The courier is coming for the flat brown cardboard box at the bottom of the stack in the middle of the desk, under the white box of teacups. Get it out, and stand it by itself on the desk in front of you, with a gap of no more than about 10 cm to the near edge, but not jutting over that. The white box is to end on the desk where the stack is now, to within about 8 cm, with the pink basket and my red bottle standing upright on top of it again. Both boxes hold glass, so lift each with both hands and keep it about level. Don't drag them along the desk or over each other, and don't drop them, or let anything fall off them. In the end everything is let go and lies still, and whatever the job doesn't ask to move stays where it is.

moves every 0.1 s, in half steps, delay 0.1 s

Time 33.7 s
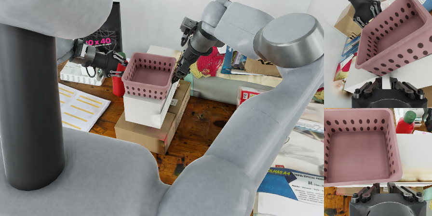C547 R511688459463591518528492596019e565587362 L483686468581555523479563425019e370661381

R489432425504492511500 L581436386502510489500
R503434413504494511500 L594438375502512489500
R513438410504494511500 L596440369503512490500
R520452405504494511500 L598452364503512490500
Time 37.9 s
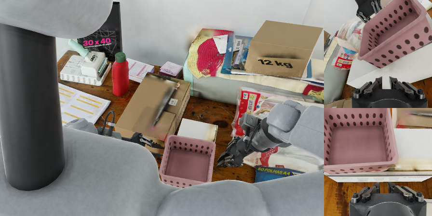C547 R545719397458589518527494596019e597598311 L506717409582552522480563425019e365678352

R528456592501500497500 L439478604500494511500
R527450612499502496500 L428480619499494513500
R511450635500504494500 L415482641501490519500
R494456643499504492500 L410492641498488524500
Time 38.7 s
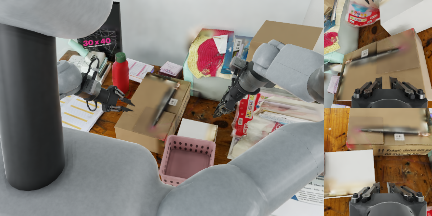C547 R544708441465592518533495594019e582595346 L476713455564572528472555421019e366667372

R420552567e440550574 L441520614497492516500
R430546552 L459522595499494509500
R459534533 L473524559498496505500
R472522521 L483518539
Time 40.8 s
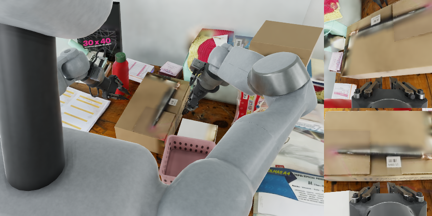C547 R521726458466593516534496594019e563610367 L471724477555578530471551419019e378665383

R475502507 L524504489499502498500
R462492508503498501500 L539496483499504496500
R446486510503496503500 L549492477500506496500
R432480513503494507500 L564484471500508494500
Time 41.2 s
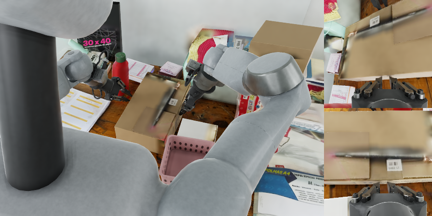C547 R519727459468593516535495594019e561611368 L474726477554579530471551419019e380666383

R416472515504490509500 L577476466500510489500
R420464515506492511500 L575468467500512489500
R420454515506492511500 L573458468500512489500
R423438512505492513500 L573442468499512487500
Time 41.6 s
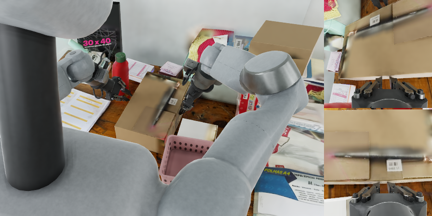C547 R518727460471594516535495594019e560611369 L473725477552579531472550418019e380666383

R426424513505492513500e504478499 L573428466501512487500
R421424506505490513500 L566428460501512487500
R413426501506490515500 L558434455499512487500
R406432482506492515500 L545444438499512487500
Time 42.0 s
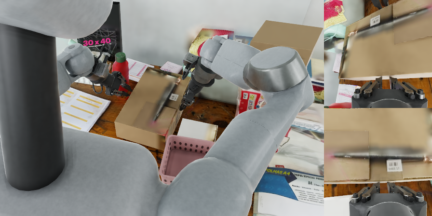C547 R519721459472595516535494594019e563607367 L474718477552579532472551419019e379664384

R398436468506492515500 L534448425499512487500
R386434449504490516500 L517452404498510488500
R383430440504488516500 L507450395498508490500e447512450
R375434430506486515500 L494456383498508490500e435510435
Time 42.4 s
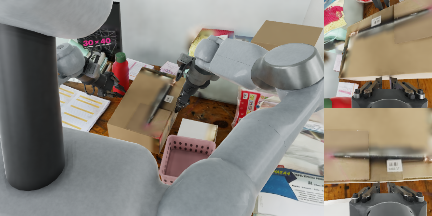C547 R513716450472595516534494594019e568602363 L468712467552579532473551418019e369664378

R373442424506484515500 L485462375500506489500
R368456417504482516500 L476478370498502490500
R371466419503484514500e502474493 L476486370498502490500
R373476418505484513500e494474502 L475496373498502490500
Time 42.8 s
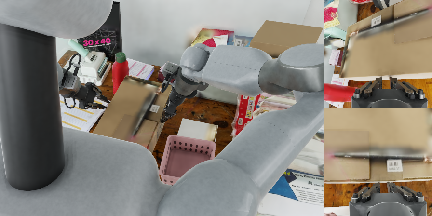C547 R500713435470594515530495595019e573599358 L454710450551579535478551417019e353661363

R377486414504482511500 L476502370498504490500
R381496412502484512500 L479508371496504491500
R384500414502486512500 L481508377496504491500e438442415
R392498425502488512500e476486520 L489506393496506491500e451444429
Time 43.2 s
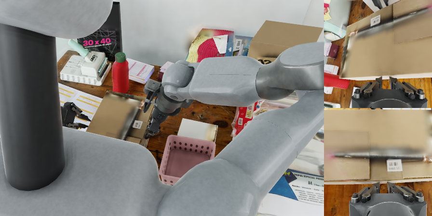C547 R487716419469594514525494597019e572597358 L440714431549578538482552416019e337651346

R399492436502490512500e469478525 L494504406498508490500
R414492454504490511500 L510500424498508490500
R422494463502490512500 L518502433496510491500
R435500482502492512500e472488521 L533504451498510490500
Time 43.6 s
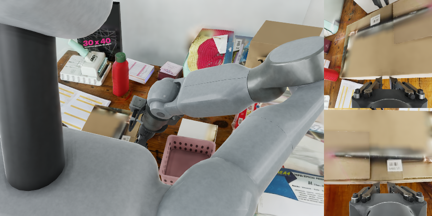C547 R478720408468594513523494597019e569596361 L431719420548579539483551416019e330641336

R443502492502494512500e467482525 L542506465498510490500
R449496502504494511500 L547504471498508488500
R447490507505494513500 L545500477499508487500
R443486509505494513500 L543496477499508487500
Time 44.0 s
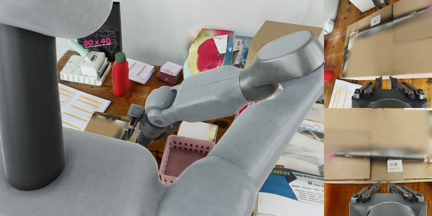C547 R478726405469594512522495597019e566595364 L431723417548579538483551416019e329641335

R445486506505494513500e474486516 L544494475498508488500
R450486504505494513500e475480514 L539494474496508491500
R458486501504494511500 L535494474496508491500
R475490501504498509500 L524494478499506492500
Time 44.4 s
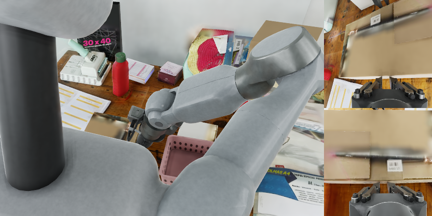C547 R477727406468594512522495597019e563594365 L430726418548579538483551416019e330642334

R489496500503498507500 L511498485497506493500
R503496497502498506500e500486496 L500498489496504495500
R516498496501500502500e502482495 L489498493
R521498494 L484500497
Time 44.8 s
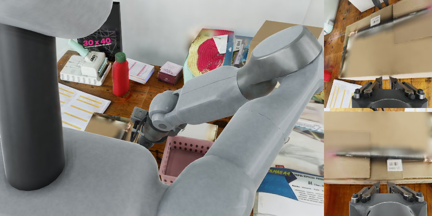C547 R477727405465593513522495598019e564593364 L430725417550578537483551416018e329640334

R526502495 L477502502
R519502495 L484500504
R510500498 L493500503
R504500499
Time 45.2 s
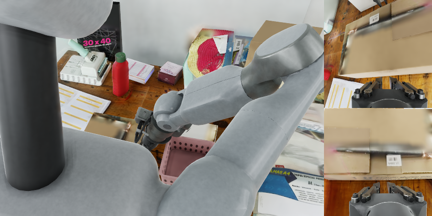C547 R480727405465593513522495597019e565591363 L427726417551578536482550415018e328637334

R504500499
R504500499
R504500499
R503502497
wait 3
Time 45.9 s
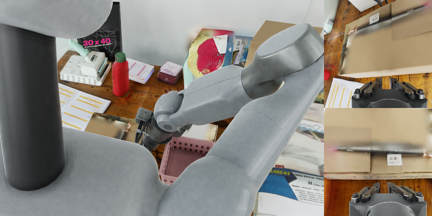C547 R480727405465593513522495597019e565591363 L427726417551578536482550415018e328637334

hold
R503490501 L498494507
R507478502 L499488515
R516450503 L501472536
R525428503 L502460551
R543400505 L519448557497502497500
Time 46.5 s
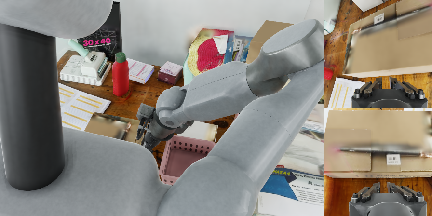C547 R483721404465593512521495598019e568586359 L427722421551578535482550415018e329638336

R558382506503502501500 L538446554489506493500
R582374507507504502500 L572450537482508487500
R599376507508504503500 L597458519477510483500
R618392502510506503500 L621470491471512479500
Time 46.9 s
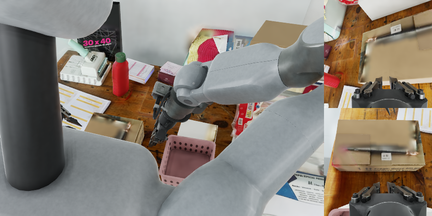C547 R495700403465593513521495598019e576573343 L437713429557579524480542411018e335648345

R631406502511506502500 L627480480471512479500
R642438491510506505500 L632492465471512481500
R650462490511508507500 L633496460475512484500
R653506485510510505500 L631500457478510487500
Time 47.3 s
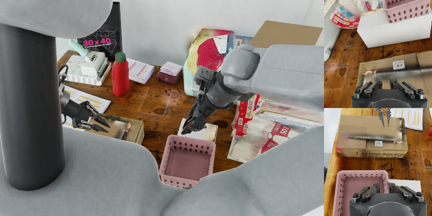C547 R520685401463591519522489597019e587570317 L462710423569573503477526406018e350663356

R646536483510510505500 L628502454481508488500e589558531
R617576475507508506500e537586424 L616504456486508490500
R591598476506508504500e530584450 L608504459488506492500
R548600473502506506500 L589502469492504497500
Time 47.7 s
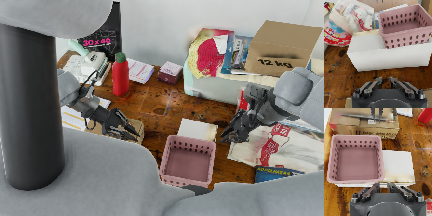C547 R546694398462589527525482595019e595581300 L487710414574567491474516405018e366674362

R520592475 L573502472
R506566481 L547500484
R501544485 L533500485
R499520496 L515500494
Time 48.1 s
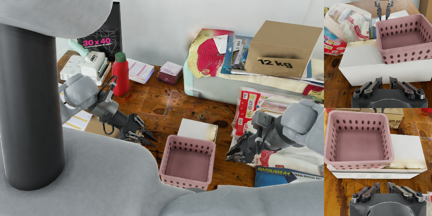C547 R550709394461588528528482594019e597589299 L499711410574566488473513405018e375677365

R500508500 L507498497
hold
R501498504
R501498504
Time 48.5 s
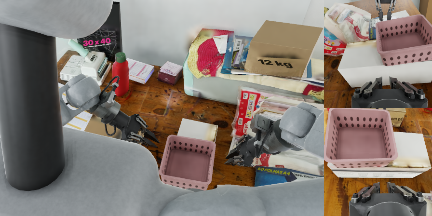C547 R550711394461588527528483595019e597589300 L500711409574566488473513405018e376678365

hold
hold
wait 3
R494502502 L506504498
R489506504 L512506498
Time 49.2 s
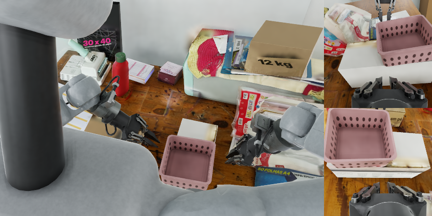C547 R550711394461588528528483594019e597589301 L501711409574566488473514405018e376678365

R479520506 L521518494
R468532506 L529526493
R465540503 L532534490
R464542501 L530536489
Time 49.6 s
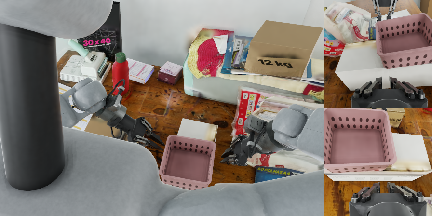C547 R546714397461588529529482594019e597589306 L505714408574566488473514405018e380679365

R474532499 L520528490
R482520498 L514518492
R484508502 L515506494
R480502503 L520500490499502498500
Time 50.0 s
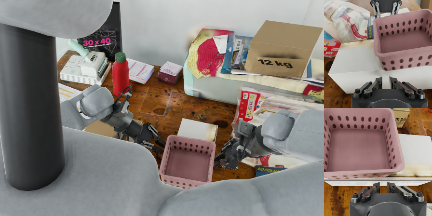C547 R542719397461588528528482594019e596589312 L510719407574566488473514405018e383681364

R471494502501498502500 L523492487499502496500
R464490501501496502500 L526486484498504494500
R456484504501494504500 L533476479500504494500e524512491
R449476507503492507500e500504504 L539468474501506491500e527514492
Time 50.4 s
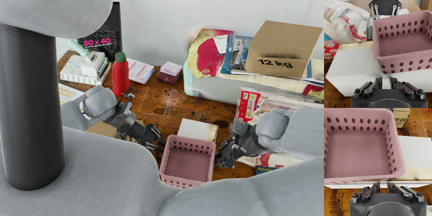C547 R540720398463589528528482594019e595589314 L511719406574566487472513405018e385682364

R452468508505494509500e502504493 L538458475500504489500
R454460509505494509500 L536450478500506489500
R454442509505494509500 L534432476500506489500
R456428508505494509500 L530420478500506489500
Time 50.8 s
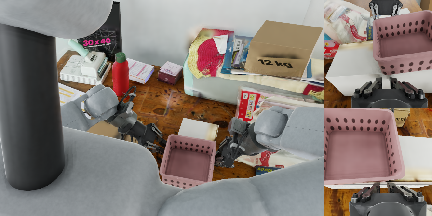C547 R540718398464589527528482594019e596589313 L512717406574567488473513405018e386682364

R449430513506494511500 L524424484500506489500
R441440518506494511500 L517434489500508489500
R425448533504492511500 L502442506500506489500
R414446550505490509500 L488446519500506489500
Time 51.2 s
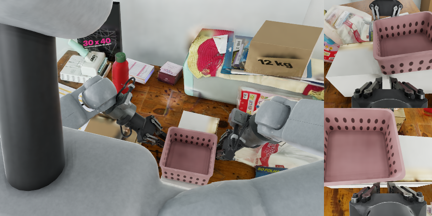C547 R539711400464589528529482594019e595587312 L511710408574566488473513405018e386681367

R403440571505488509500 L479440540501504491500
R397434584505486509500 L475438552499502492500
R397426601505482509500e463484589 L478430566501498491500
R398422609505480509500e458486591 L481428574501494491500
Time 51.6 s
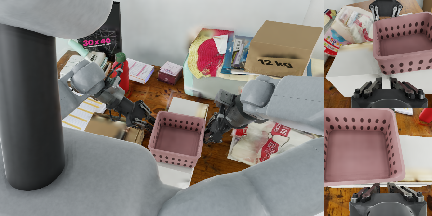C547 R530705412463589526526483595019e590583324 L502703420574566490475513404018e383677371

R406420619506476511500 L491426578501490491500
R409422622506472511500 L498426580501488491500
R417434630506468511500 L510436582501484491500e512470543
R417446632506466511500 L519444585501482491500e517472540
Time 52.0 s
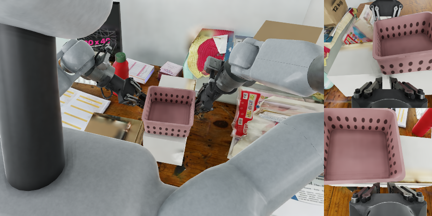C547 R524696434461589521515483597019e581582342 L496694439575566499486514402018e382672378

R421476620504470511500 L528474575501484491500
R422504604502472512500 L535496564501488491500
R421540575501478513500e434582581 L541530540499496492500
R417560557503484514500e443588564 L543546529501500491500
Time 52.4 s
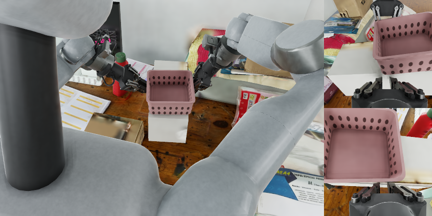C547 R524697455459590516500483599019e568590360 L494696456575566510500515401018e385669382

R414562528501488515500 L543550507501504491500
R414556511501490515500 L546542491500506489500
R413534503501490515500 L546522485500506489500
R415520500501490515500 L547508484502506489500
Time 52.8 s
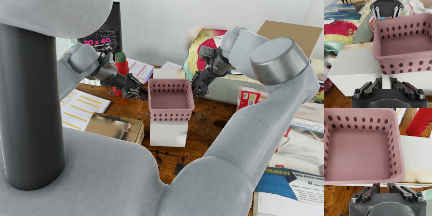C547 R523713461458590515499483599019e562603368 L494711461574566511502514401018e389671381

R415504502503490514500 L549492483502508489500
R415498500504490516500 L549484482502508489500
R415492500504490516500 L550478481502508489500
R416490500503490514500 L551476483504508488500
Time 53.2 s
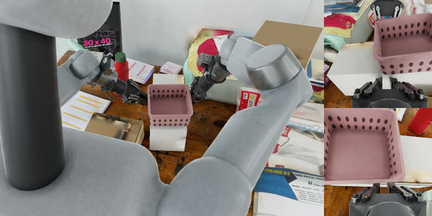C547 R523719461458590515499483599019e560607369 L494716462574567511502514401018e389672380

R426492496501490513500 L544482481502506489500
R433496491499490513500 L536490478499506492500
R459498494500494511500 L521494483500504494500
R488502496500498506500 L507498491499504496500
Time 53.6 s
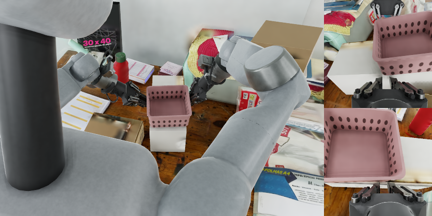C547 R523719461457589515498483598019e560609369 L493718462574566511503514401018e389673380

R507502495e510518492 L493502494
R523502498499500503500e512518491 L481504496499502498500
R529500498 L475504497
R532500501 L471502498
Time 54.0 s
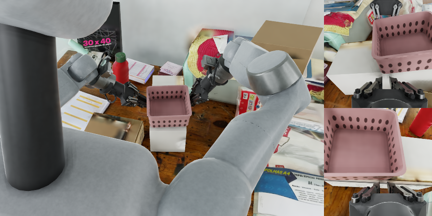C547 R524719461455588515498483598019e561611368 L492719461575565510501514401018e388673379

R522500500 L480500499
R508502499 L493500498
hold
hold
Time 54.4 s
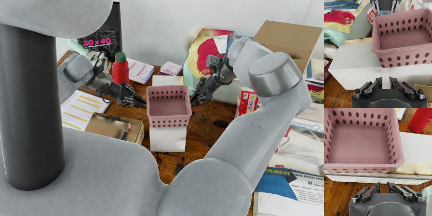C547 R527719461455588515498483598019e562611368 L489719461575565510501514401018e386673378

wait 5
R505496496 L488502507
R508490493 L477504513
R515480488 L447510529500496500500
R520472484 L428514542499492498500
R528464479 L395516561501472487506
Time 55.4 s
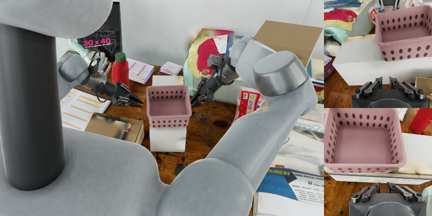C547 R528717459455588514498483599019e564609366 L483720464576565511502514401018e383672377

R533460475 L377516570502454478506
R538452466 L368510563501436470538
R543446460 L385488557504426460535
R542446463 L412476540503430463540
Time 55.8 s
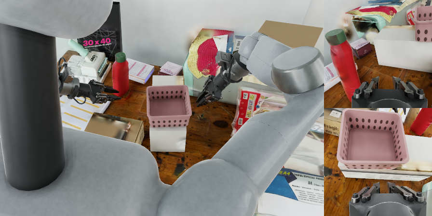C547 R534709453455588514498483599019e571602360 L459720479577549541540512409042e375677365

R538452466 L435468531502438467532
R529464470 L470462533505454473524
R525470476 L483472534503466480512e554532467
R519478482 L504486533500482489500
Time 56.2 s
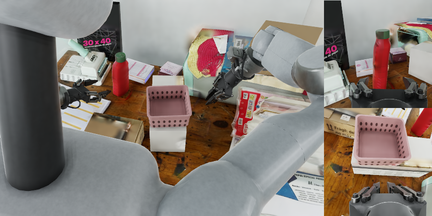C547 R540701447455588515498483598019e577596353 L447715487563533570574502433082e379686348

R515484488 L513498527501494497500
R508492493 L509502518
R505498496 L507504506
R504500499 L504504500
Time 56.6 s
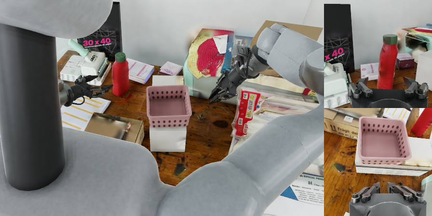C547 R542698445455588515498482598019e579594350 L448713491560530574578500437084e384688349

R504502499
hold
hold
hold
hold
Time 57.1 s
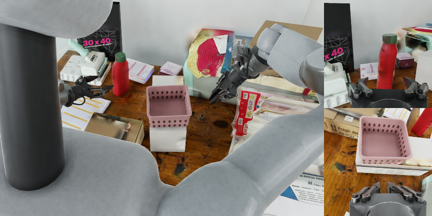C547 R542698445455588515498483598019e579594350 L448714491560530574578500437084e384688350

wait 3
L504502505
L508504510
L520510524
L530514534
L541520546
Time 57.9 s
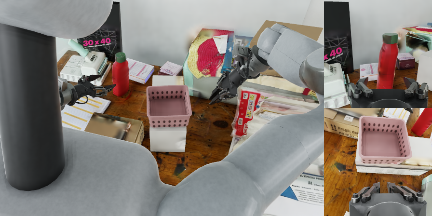C547 R542698445455588515498483598019e579594350 L451715494560530574578500437084e387687353

L545524556
L541524551497500499487
L533522543497500499487
L522516530498500501490
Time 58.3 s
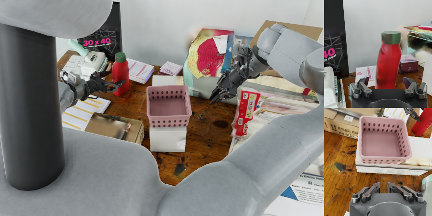C547 R542698445455588515498483598019e579594350 L459718504560530574577500437078e395685363

L513512518
L504506509500500500460
L501504502500500500460
L500500500500500500460
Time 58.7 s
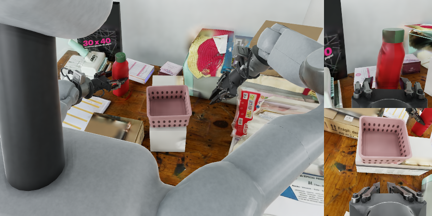C547 R542698445455588515498483598019e579594350 L462720508560531574577500437055e398683367

L498500501500498500460
L498500501500498500460
L499500498500500500460e490498502
Le490498502
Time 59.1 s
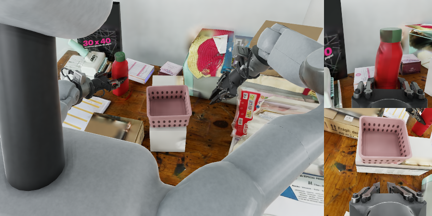C547 R542698445455588515498483598019e579594350 L462720508560531574578499437049e398683367

hold
hold
hold
hold
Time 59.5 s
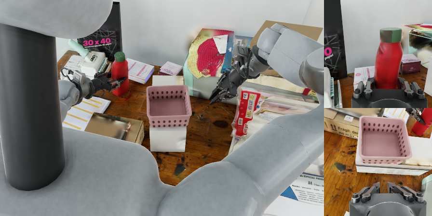C547 R542698445455588515498483598019e579594350 L462720508560531574578500437049e397683367

L500490500
L500480500
L503452503
L508424503
L534394506506504498490
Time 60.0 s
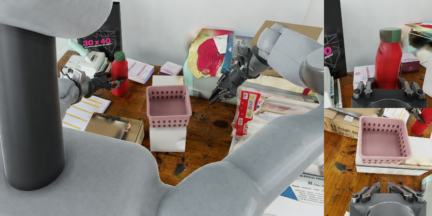C547 R542698445455588515498483598019e579594350 L462718506560533573578499437049e396683367

L556384507506508498490
L585378498506518498490
L605372488506526498490
L616386473506532498490
